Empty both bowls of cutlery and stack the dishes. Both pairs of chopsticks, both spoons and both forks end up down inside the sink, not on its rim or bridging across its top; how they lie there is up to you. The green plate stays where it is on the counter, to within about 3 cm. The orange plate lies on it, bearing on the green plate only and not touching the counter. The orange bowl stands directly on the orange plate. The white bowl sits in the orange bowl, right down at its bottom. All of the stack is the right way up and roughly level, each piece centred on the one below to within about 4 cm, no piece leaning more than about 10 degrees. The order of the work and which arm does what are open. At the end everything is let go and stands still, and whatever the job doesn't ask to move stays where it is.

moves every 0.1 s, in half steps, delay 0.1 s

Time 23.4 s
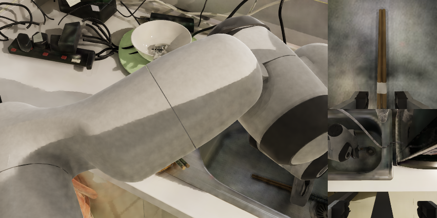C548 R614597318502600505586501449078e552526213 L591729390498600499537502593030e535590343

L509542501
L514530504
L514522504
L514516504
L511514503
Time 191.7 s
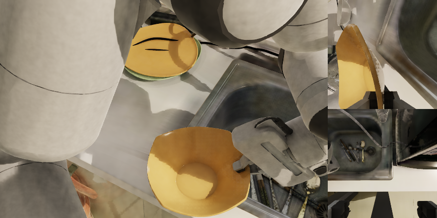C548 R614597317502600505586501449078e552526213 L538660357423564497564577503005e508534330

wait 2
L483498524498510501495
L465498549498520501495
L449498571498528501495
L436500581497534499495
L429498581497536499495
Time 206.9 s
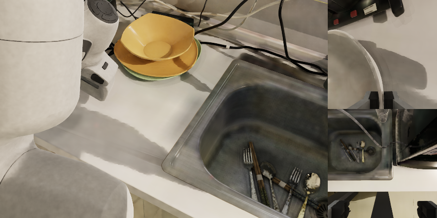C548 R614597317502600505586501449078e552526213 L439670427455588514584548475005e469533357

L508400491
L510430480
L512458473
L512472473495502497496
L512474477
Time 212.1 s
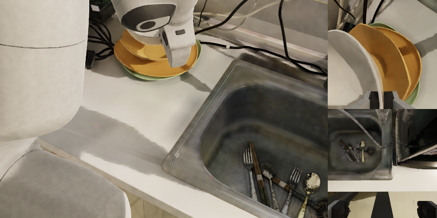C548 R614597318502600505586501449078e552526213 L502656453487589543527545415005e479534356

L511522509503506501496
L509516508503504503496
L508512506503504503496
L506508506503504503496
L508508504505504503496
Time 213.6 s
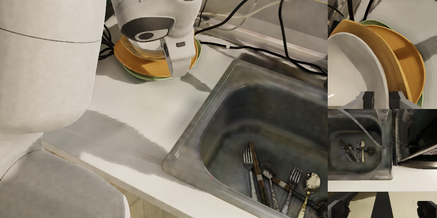C548 R614597318502600505586501449078e552526213 L503664455487589544525546415015e483540361

L499498496
L497500497
L495500497
L495500497
L497500497
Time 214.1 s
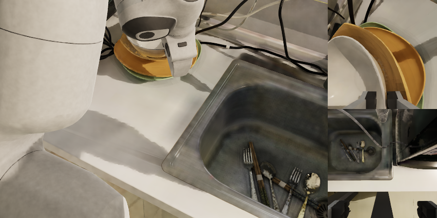C548 R614597318502600505586501449078e552526213 L503664455487589545525546415012e484540361

L497500497
hold
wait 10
L506454479
L512408460
L513376454492486494518
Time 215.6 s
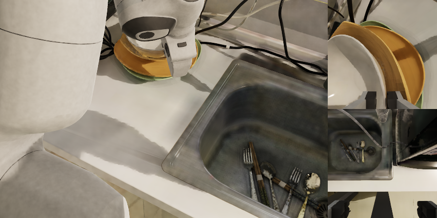C548 R614597318502600505586501449078e552526213 L504661454486588545525547415012e482537358

L511360450486472488518
L502360455477464482524
L498370461475462481514
L495382466474460479524
L501388470474460477515
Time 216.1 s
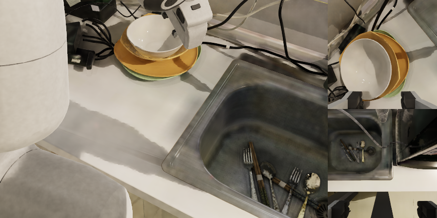C548 R614597318502600505586501449078e552526213 L505636447484594531549535420050e475526344

L504424480481472481510
L508452491487484487500
L509482501493496492500
L510500505494500494500
L511506507494502494500
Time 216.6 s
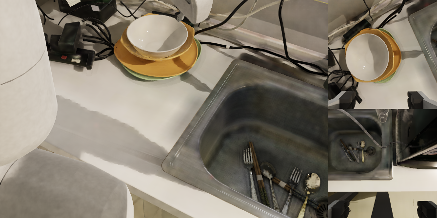C548 R614597318502600505586501449078e552526213 L504625444486596524561527426059e472521335

L511506509494502494500
L511504509496502493500
L513504508496502495500
L510504511497504497500
L508504512
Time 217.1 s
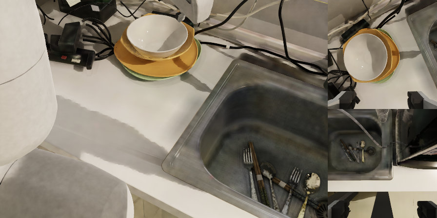C548 R614597318502600505586501449078e552526213 L505625444488597522561525425059e472522336

L506506511
L502506508
L501504502
hold
hold
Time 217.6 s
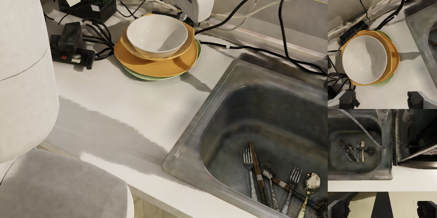C548 R614597318502600505586501449078e552526213 L506626445489597521561524424059e472522337

L499496498
L499496498
L499496496
L499496496
L499496496
L499496496
L499496496
L499496496
L499496496
L499496496
L499498496
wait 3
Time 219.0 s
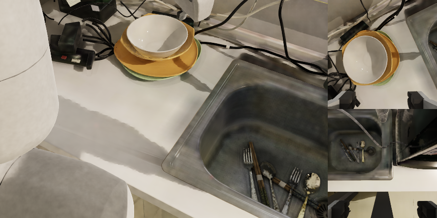C548 R614597318502600505586501449078e552526213 L506626445488597522561524424059e472522337

hold
hold
hold
hold
hold
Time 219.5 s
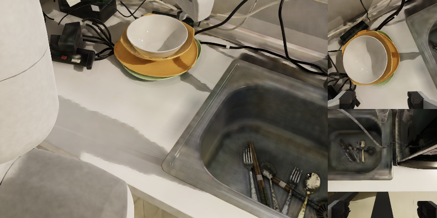C548 R614597318502600505586501449078e552526213 L506626445488597521561524424059e472522337

done
